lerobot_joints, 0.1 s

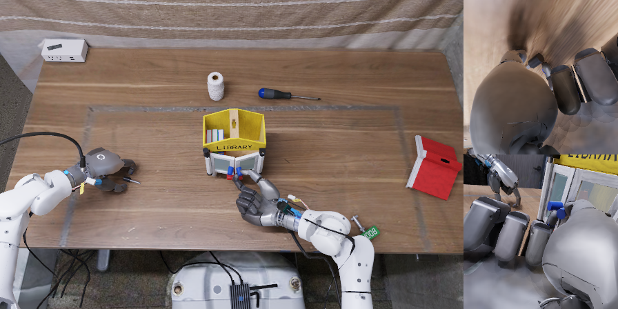R joints -69 -1 5 -107 113 -54 -45, 480 0 136, 73 59 34, 20 -66 72, 12, tips -32 -154 229, -28 -171 229, -14 -149 134, 6 -152 126, 27 -156 120. L joints 45 54 15 -71 49 -45 -12, 513 343 10, -3 -15 -99, 97 -26 1, 31, tips -42 146 232, -42 186 232, -9 137 133, 10 139 129, 36 142 125. Camera 108 25 1037, 43 -1 -90, -1 -100 0
{"right_j1.pos": -69.4, "right_j2.pos": -1.1, "right_j3.pos": 4.9, "right_j4.pos": -107.1, "right_j5.pos": 112.9, "right_j6.pos": -54.2, "right_j7.pos": -45.0, "right_grip.pos": 12, "right_thumb_x.pos": -32.5, "right_thumb_y.pos": -154.2, "right_thumb_z.pos": 228.9, "right_index_x.pos": -28.4, "right_index_y.pos": -171.1, "right_index_z.pos": 228.6, "right_middle_x.pos": -14.3, "right_middle_y.pos": -149.0, "right_middle_z.pos": 134.5, "right_ring_x.pos": 6.0, "right_ring_y.pos": -151.6, "right_ring_z.pos": 125.5, "right_little_x.pos": 26.7, "right_little_y.pos": -155.6, "right_little_z.pos": 120.2, "left_j1.pos": 45.2, "left_j2.pos": 54.3, "left_j3.pos": 14.6, "left_j4.pos": -70.7, "left_j5.pos": 49.2, "left_j6.pos": -45.4, "left_j7.pos": -11.6, "left_grip.pos": 33, "left_thumb_x.pos": -42.0, "left_thumb_y.pos": 146.3, "left_thumb_z.pos": 232.3, "left_index_x.pos": -42.4, "left_index_y.pos": 185.7, "left_index_z.pos": 232.2, "left_middle_x.pos": -9.1, "left_middle_y.pos": 137.4, "left_middle_z.pos": 132.6, "left_ring_x.pos": 10.2, "left_ring_y.pos": 139.4, "left_ring_z.pos": 129.0, "left_little_x.pos": 36.1, "left_little_y.pos": 142.0, "left_little_z.pos": 125.5}

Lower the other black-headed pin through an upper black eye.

{"right_j1.pos": -69.4, "right_j2.pos": -1.1, "right_j3.pos": 4.9, "right_j4.pos": -107.1, "right_j5.pos": 112.9, "right_j6.pos": -54.2, "right_j7.pos": -45.0, "right_grip.pos": 0, "right_thumb_x.pos": -32.5, "right_thumb_y.pos": -154.2, "right_thumb_z.pos": 229.0, "right_index_x.pos": -28.4, "right_index_y.pos": -171.0, "right_index_z.pos": 228.5, "right_middle_x.pos": -14.3, "right_middle_y.pos": -149.0, "right_middle_z.pos": 134.5, "right_ring_x.pos": 6.0, "right_ring_y.pos": -151.6, "right_ring_z.pos": 125.5, "right_little_x.pos": 26.7, "right_little_y.pos": -155.6, "right_little_z.pos": 120.2, "left_j1.pos": 45.2, "left_j2.pos": 54.3, "left_j3.pos": 14.7, "left_j4.pos": -70.6, "left_j5.pos": 49.2, "left_j6.pos": -45.4, "left_j7.pos": -11.6, "left_grip.pos": 34, "left_thumb_x.pos": -42.1, "left_thumb_y.pos": 146.3, "left_thumb_z.pos": 232.3, "left_index_x.pos": -42.4, "left_index_y.pos": 185.7, "left_index_z.pos": 232.2, "left_middle_x.pos": -9.1, "left_middle_y.pos": 137.5, "left_middle_z.pos": 132.5, "left_ring_x.pos": 10.2, "left_ring_y.pos": 139.4, "left_ring_z.pos": 129.0, "left_little_x.pos": 36.1, "left_little_y.pos": 142.1, "left_little_z.pos": 125.4}
